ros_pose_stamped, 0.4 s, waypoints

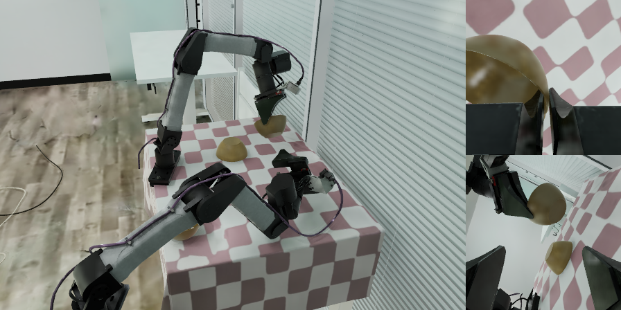R 413 203 118, 21 94 26, 40 16 -90, 86. L 340 411 160, 33 -43 -84, -26 -90 35, 5. Camera 336 -804 725, -8 86 -50, 100 9 0
right_pose: {position: {x: 0.4132, y: 0.2031, z: 0.1183}, orientation: {x: -0.608, y: -0.044, z: -0.225, w: 0.760}}
right_gripper: {position: 0.0861}
left_pose: {position: {x: 0.3395, y: 0.4107, z: 0.1601}, orientation: {x: 0.956, y: -0.093, z: 0.190, w: 0.204}}
left_gripper: {position: 0.0055}

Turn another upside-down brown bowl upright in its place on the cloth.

right_pose: {position: {x: 0.4107, y: 0.1978, z: 0.1372}, orientation: {x: -0.593, y: -0.058, z: -0.238, w: 0.767}}
right_gripper: {position: 0.0870}
left_pose: {position: {x: 0.3273, y: 0.4837, z: 0.1321}, orientation: {x: 0.986, y: -0.091, z: 0.117, w: 0.075}}
left_gripper: {position: 0.0000}
